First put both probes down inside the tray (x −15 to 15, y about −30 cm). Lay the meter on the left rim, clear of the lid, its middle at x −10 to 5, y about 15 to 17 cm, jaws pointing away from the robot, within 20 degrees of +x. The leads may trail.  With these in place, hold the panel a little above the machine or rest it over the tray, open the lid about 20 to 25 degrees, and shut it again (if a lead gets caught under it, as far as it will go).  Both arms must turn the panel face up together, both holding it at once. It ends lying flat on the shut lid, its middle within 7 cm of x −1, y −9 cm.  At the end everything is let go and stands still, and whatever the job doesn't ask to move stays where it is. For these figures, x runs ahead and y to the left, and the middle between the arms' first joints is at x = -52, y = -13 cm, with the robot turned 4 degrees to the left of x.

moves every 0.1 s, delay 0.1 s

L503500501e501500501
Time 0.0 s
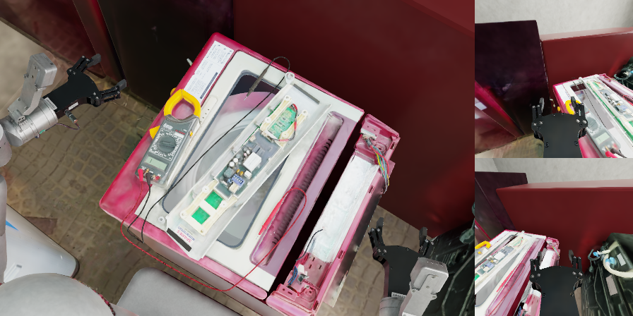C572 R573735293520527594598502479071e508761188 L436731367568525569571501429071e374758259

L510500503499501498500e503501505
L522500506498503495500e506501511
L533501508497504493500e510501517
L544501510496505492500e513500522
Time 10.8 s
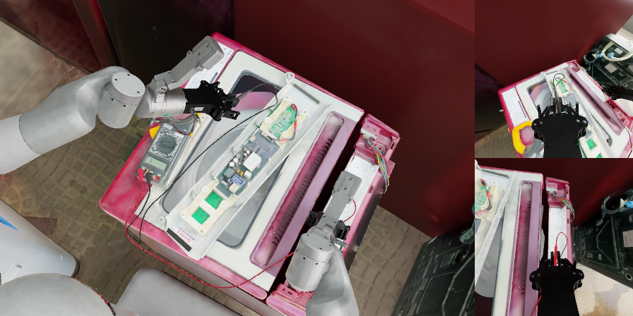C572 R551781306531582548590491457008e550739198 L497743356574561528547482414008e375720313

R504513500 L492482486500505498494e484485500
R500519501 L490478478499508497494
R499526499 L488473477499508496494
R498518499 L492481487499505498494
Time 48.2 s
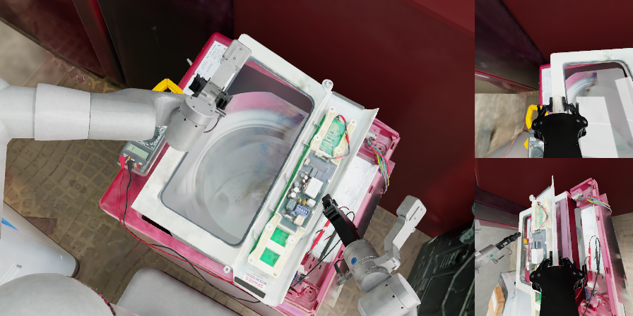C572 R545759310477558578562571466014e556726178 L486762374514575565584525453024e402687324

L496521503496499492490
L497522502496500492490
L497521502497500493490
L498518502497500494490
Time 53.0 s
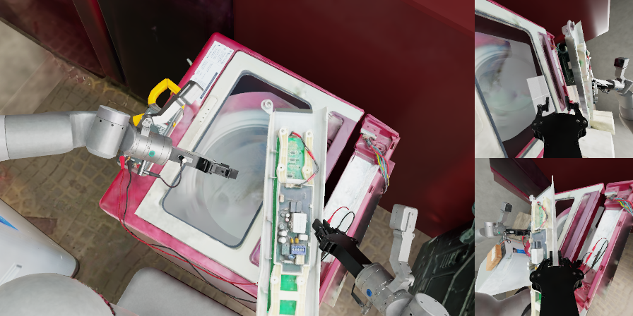C572 R538751296450550571576564508014e559713170 L495757321585551486540421453041e365701315

R499498493501495499490 L508489471489506488500
R500500495 L508489471489506488500e502519497
L505494484494504493500e501515497
L505495487494503494500
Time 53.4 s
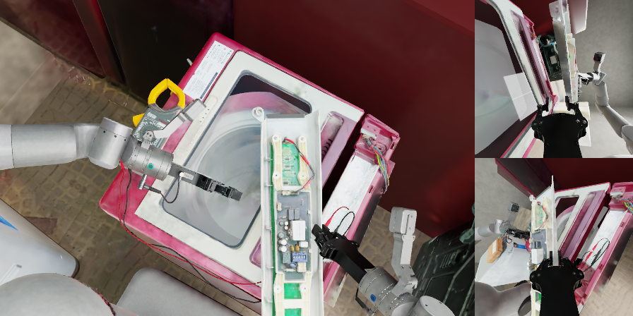C572 R538750294447550568576563513014e560710170 L498754309590534471522410464041e365706314

L506491485494503492500
L506493483494504492500
L504496492497502496500
L503497493498501497500
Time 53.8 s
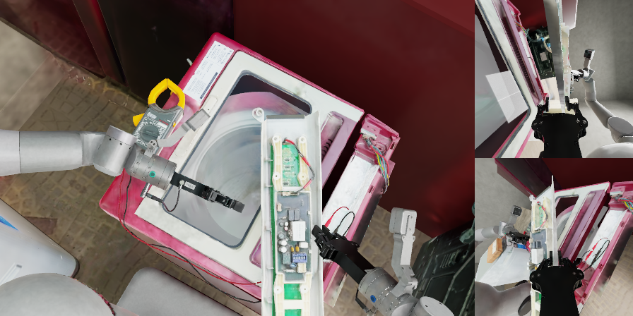C572 R538750294447550568576563513014e560710169 L500751302591522464512405471041e366710313

L503495492497502496500
L503496491497502496500
L502497495498501497500e501510497
L502497496499501497500e500510496
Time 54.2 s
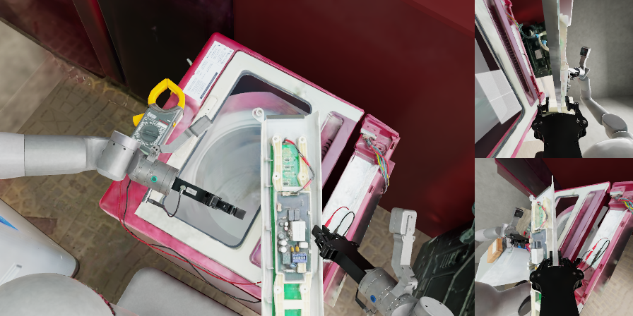C572 R538750294447550568576563513014e560710169 L500750298590516460507403476041e368712313

L503496498499501497500
Re502495501 L503496498499501497500
Re502495501 L503496498499501497500
L502496498
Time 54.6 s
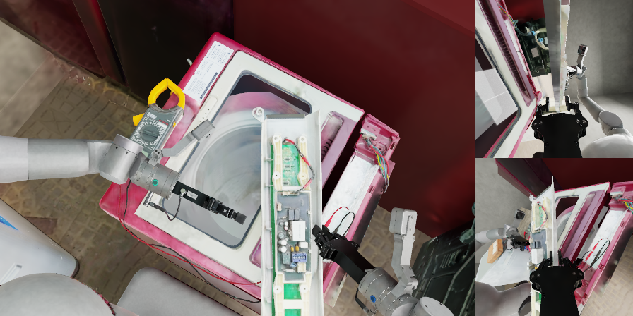C572 R538750294447550569576564513014e560709169 L501750296590512458503402479041e368715312

L501497500
L501497501
L501498503
L501498503
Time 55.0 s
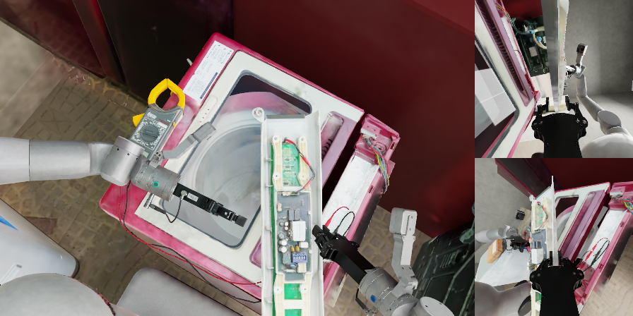C572 R538750294447550569576563513014e560709169 L501749295590511457502402480041e368715312

L501498503
L501498503
L501498503
L501499502
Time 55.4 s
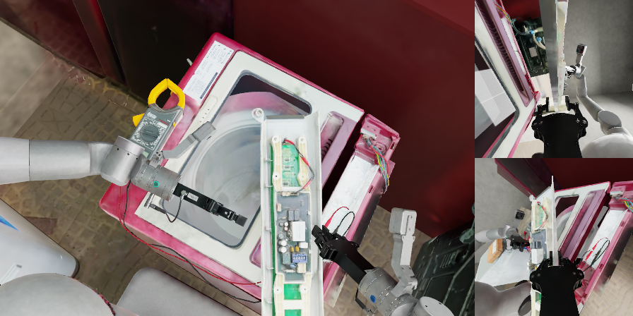C572 R538750293447550568576563513014e560709169 L501749295590511458502402479041e368715312

hold
hold
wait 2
L502500499499500500529
L504500498499500500529
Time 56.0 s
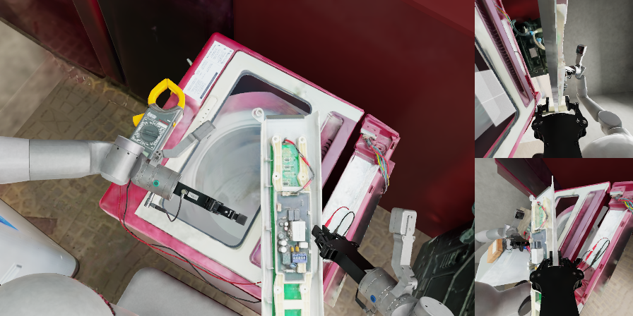C572 R538750294447550568576563513014e560709169 L502749296590511458502402479046e369715313

L510501495500500499520
L514501493500500499505
L518502490
L518502490
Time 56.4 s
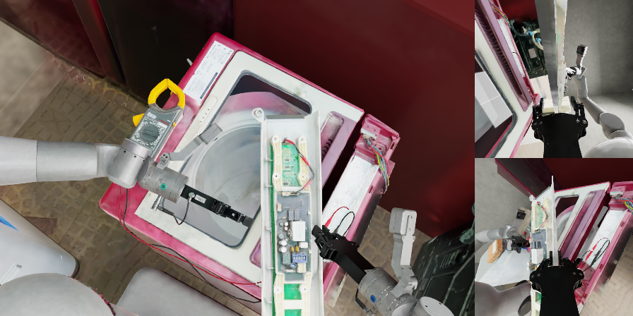C572 R538750294447550568576563513014e560709169 L506749294590510458501402479070e372717313

L512502492
L510502494e507512497
L510502495e506512496
L509500493
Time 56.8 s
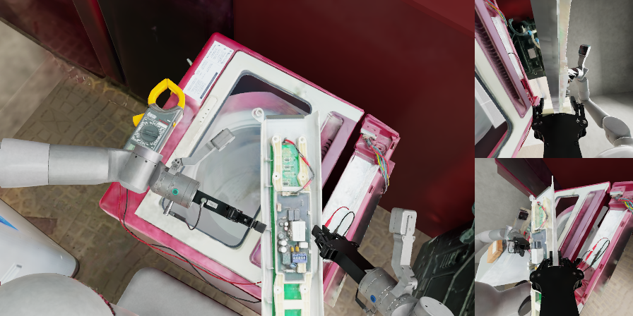C572 R538750294447550568576563513014e560709169 L511750292590510458501402478070e376720314

L506501495
L506501496
L506501497
L506501496
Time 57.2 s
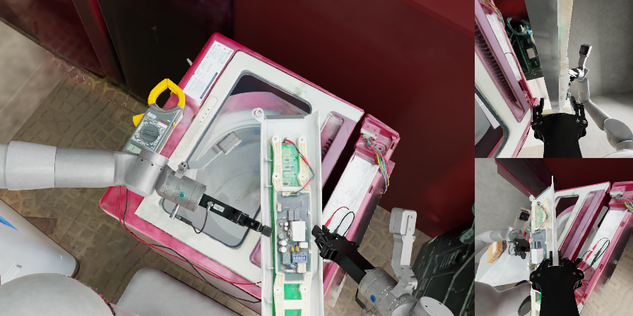C572 R538750294447550568576563513014e560709169 L514750290590510458501402479070e378722313

L504501497
L503501497e502508496
L503501498e501509495
L502501497
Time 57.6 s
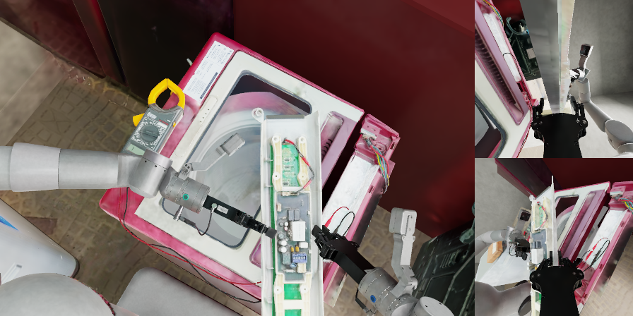C572 R538750294447550568576563513014e560709169 L516750289590510458501402479070e380724313

L501501498
hold
hold
hold
L500500499500500500460
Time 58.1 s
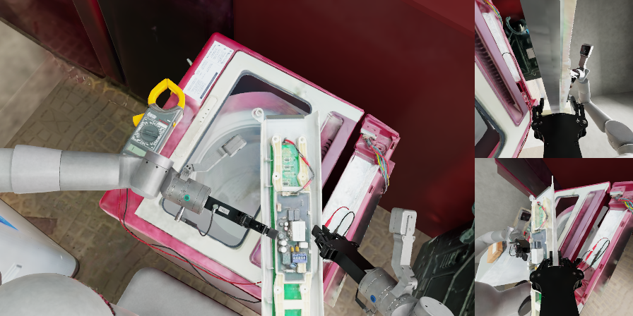C572 R538750294447550568576563513014e560709169 L516750289590510458501402479070e380725312

L499500499500500500460
L499500499500500500460
L499501500500500500460
L500501500500500500460
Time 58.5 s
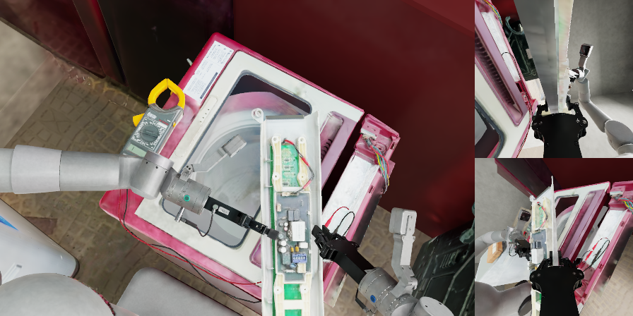C572 R538750293447550568576563513014e560709169 L516750289590510458501402479045e380725312

L500501500500500500460
R501496503502499498490 L500499502501500499490
R501493504504499497490 L501496504503499498490
R502485509508498494490 L503491508507498495490
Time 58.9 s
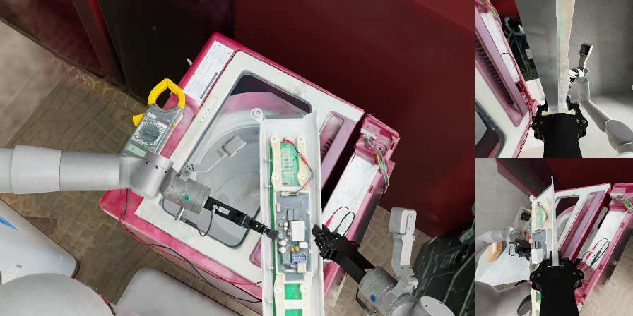C572 R538749294447550569577562515014e560709170 L516750289590509458499402478045e380725312

R503478512510498492490 L504486511510498492490
R503471515513497490490 L505481515512497490490
R503468516515497489490 L505479517514497489490
R502467516515497489490 L504478517515497489490
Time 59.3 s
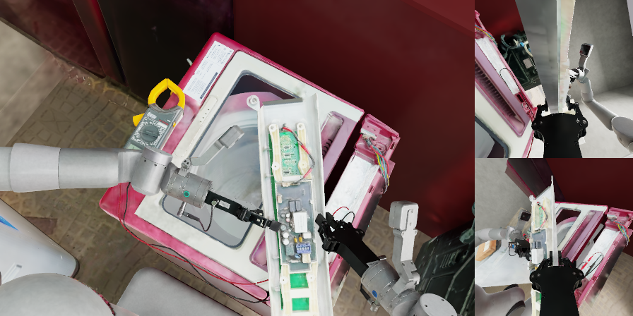C572 R539741299450545574583549526014e560708170 L518744294593504462489408463045e380724313

R501468516515497490490 L504478518515497490490
R501468515516497490490 L504478517515497490490
R500468514517497490490 L503478517515497490490
R499469512517497490490 L502478516515497490490
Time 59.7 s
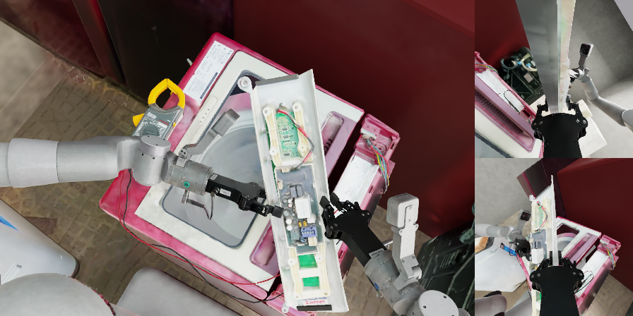C572 R539728305452535581587530539014e561710171 L519736300594498466478421443045e380722314

R498469511517498491490 L502478517516497490490
R497470510516498491490 L501478517516497491490
R497471510516498491490 L501478516516497491490
R496472509517498491490 L500478516516497491490
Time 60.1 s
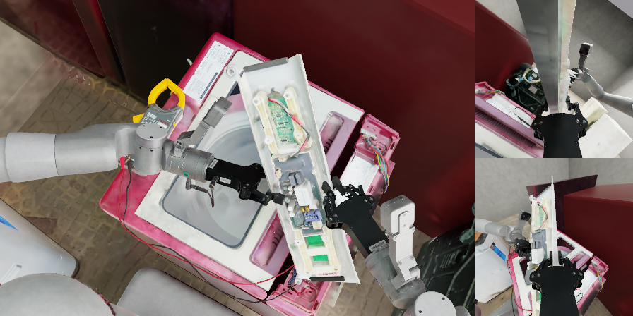C572 R538717309453522586588508546014e560712173 L520727306595493469471439426044e380720315

R495473508517498492490 L499479516516497491490
R494474506517498492490 L498479515516497491490
R494474506517498492490 L498478515516497492490
R493475505517498492490 L497478515516498492490
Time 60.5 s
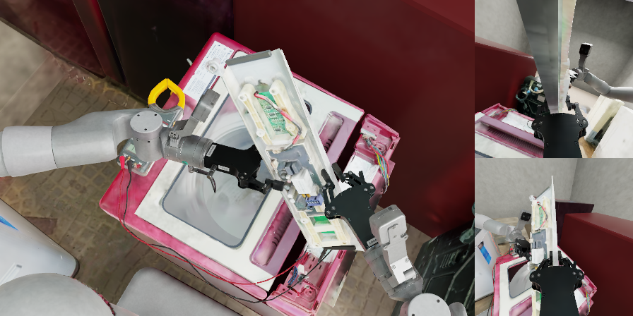C572 R536706312452507587586485548014e560716175 L519719310594488469467462413044e380718316

R492475504517498492490 L497478514517498492490e500497501
R492476503517499493490 L496478514517497492490e499497501
R491477502517499493490 L495478513516497491490
R490478502517499493490 L494478513516498492490
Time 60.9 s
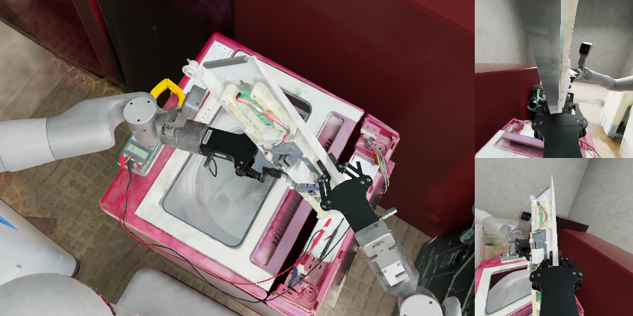C572 R533697313450492586582463544014e559721178 L518711314594485468466488407044e380716317

R490478501517499494490 L494477513516498492490
R489479500517499494490 L493477512517498492490
R488480500517499493490 L492477512517498492490
R488481499517499493490 L491477511517498492490
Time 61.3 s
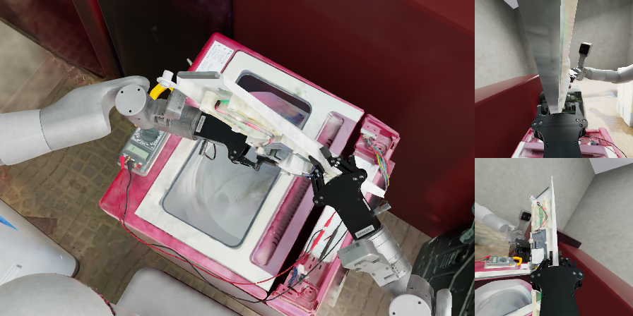C572 R529689313446477581576445535014e557726182 L515703318592482465468515407044e379713317

R488481498518499494490 L491476510516498492490
R487482497518500494490 L490476509516499492490
R486482497517500494490e496510514 L489476509516499492490
R486483496517500494490e496509514 L489476508516499491490
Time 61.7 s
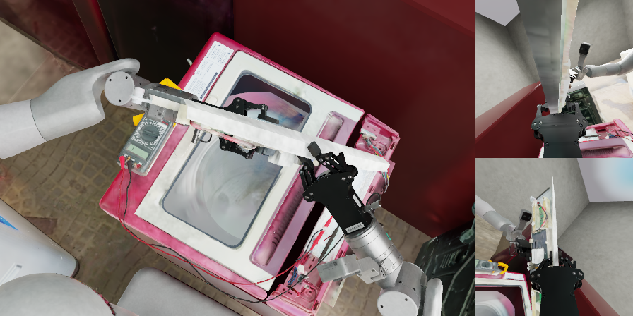C572 R523682312442464573569430520014e555732188 L511696320590482462471540413044e378710318

R485484496517500494490 L488476507517499491490
R484485495517500494490 L487476506517499491490
R484485495517500494490 L486476505516499491490
R483485494516500494490 L486476503516500491490
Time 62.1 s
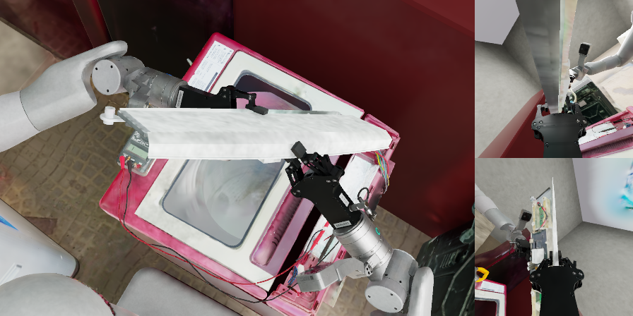C572 R517676309437454563560420502014e553736194 L506688321588481457477563426044e377708318

R482486493516501494490 L485476502516500491490
R482487492517501493490 L484476501516500491490
R481487492517500493490 L484476500516500491490
R482488493515500494490 L485477500515500491490
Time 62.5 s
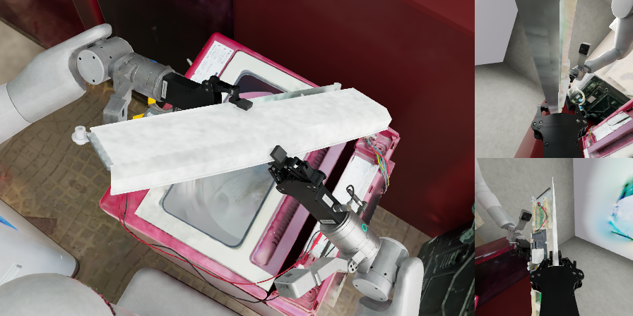C572 R510671306432448552550416482014e548741201 L500681321586482452485580443044e375705318

R485491494513501495490 L486480499512501492490
R487493494510501496490 L488484499510501494490
R494495497506500499490 L494488500505500496490
R495496498505500499490 L494489500504500496490
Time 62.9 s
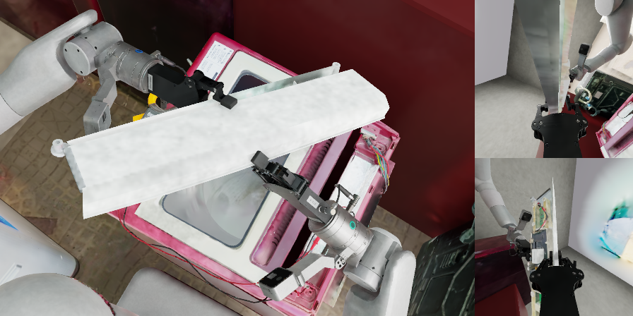C572 R504668304428446544543416468014e544744207 L496676320584483448491590456044e374703318

R494496497505501499490e498501504 L494489500505500496490
R494496497505501499490e499501503 L494489500505500496490
R495496497504500499490 L494489500504500496490
R494497498504500499490 L494490500504500496490
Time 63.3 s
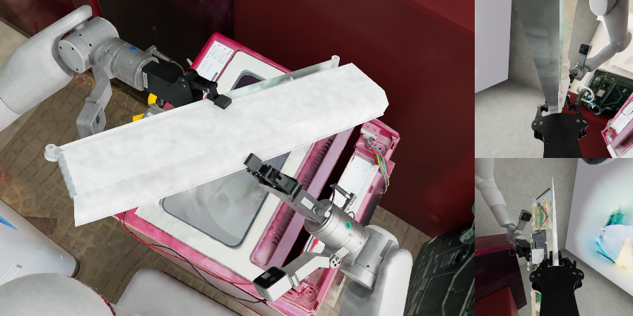C572 R501667303427446541540417462014e543745208 L494674319583483446494592462044e373703318

R494497498505500499490 L494490500504500496490
R495496498505500499490 L494490500504500497490e501505500
R497497498 L496491500503500498490e502506500
R500498499 L498493500
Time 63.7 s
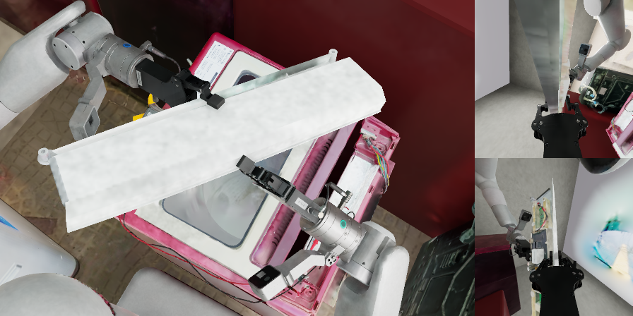C572 R499667302425446538538418457014e542746211 L492673319582484445497595468044e373704318

Re503498497 L499494501
Re503498497 L499495501
L500495501
L499495501
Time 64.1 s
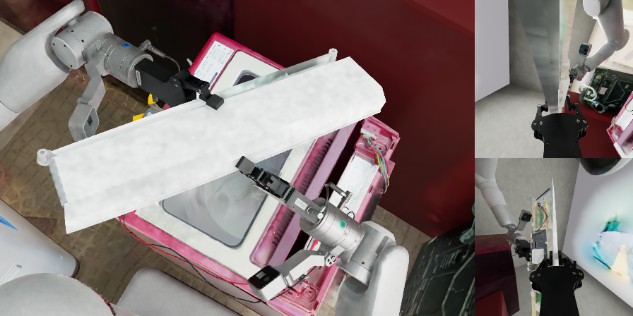C572 R499666301425446538538418457014e542745210 L492672319582485445497595469044e374704318

L499495501
L499496501
L499496501
L500497501
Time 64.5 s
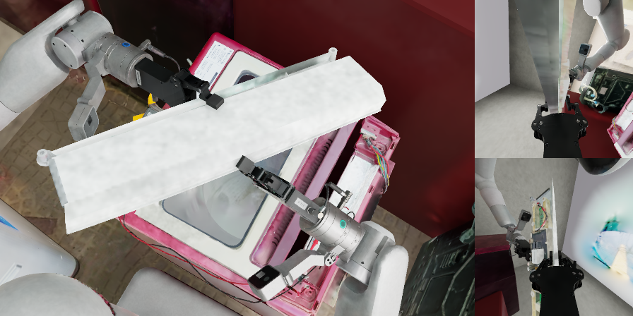C572 R499666301425445538538418457014e542745211 L492672319582484445497595469044e374704318

L500497501
L499497501
L499498501
L499498501
L499498501
L499498501
L499498501
L499498501
L499498501
L499498501
R500501500500500500514 L499498501
R500501500500500500513 L499498501
R500501500499500500511
R499502501 L501501497
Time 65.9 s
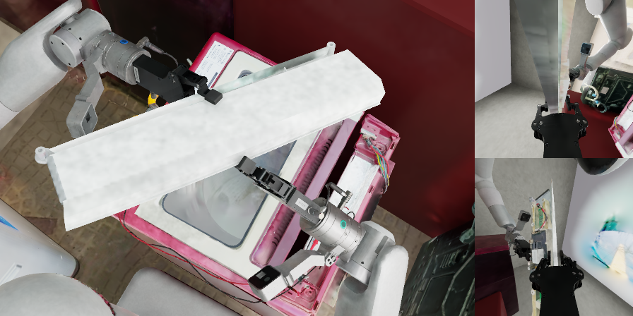C572 R499666301426444537539419456024e542745210 L491671320582483445498595468044e373704318

R499503502 L501501497
R499502502 L501502497
L501502498
R503503499500501500500 L501502499
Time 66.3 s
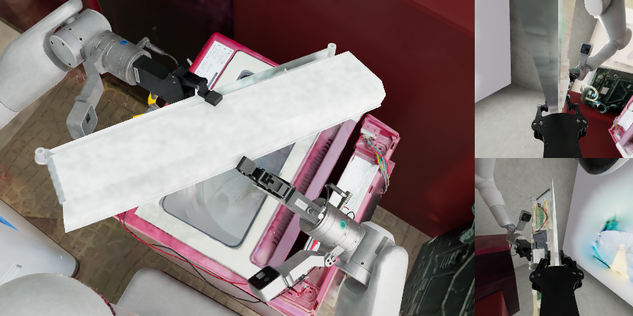C572 R499666301426445538539419457025e543745210 L491671319582483445498595468044e373704318

R506505498
R514509492500504500500
R521513489500507499500
R527516486498511499500 L501506502501499500490
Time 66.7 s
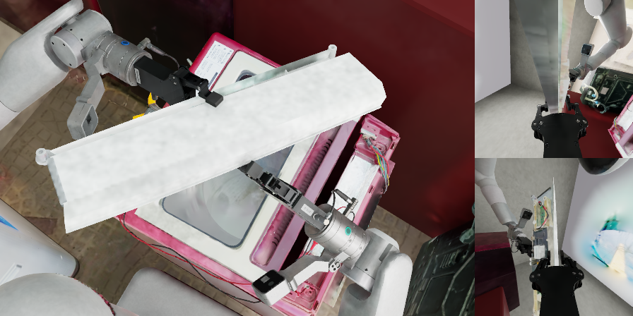C572 R503669300427445541537418455025e542746206 L491671319582484445498595468044e374704318

R530515485497513499500e503497455 L502511503502498501490
R520511489498509499500e505494466 L501508502
R519511489497510498500 L503516505503497502490e501511498
R526509486496514498500 L506528509506495503490e501514497
